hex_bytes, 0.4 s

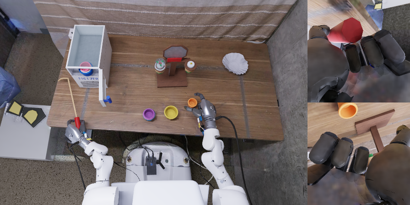R 226 1063 429, -53 71 47, -65 0 -76, 83, tips -61 -117 234, -63 -215 234, -22 -142 136, 2 -144 130, 17 -149 127. L -441 1168 351, -9 77 63, -100 -7 -4, 27, tips -71 152 214, -71 189 216, -40 149 120, -16 154 117, 1 158 112. Camera 1221, 1 93 38, 100 -1 0

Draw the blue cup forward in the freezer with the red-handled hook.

8008008008008008001B980080080080080080080080080080080080080080080076580E9B28227D579CDA4800800800800800800800800800800800800800800800
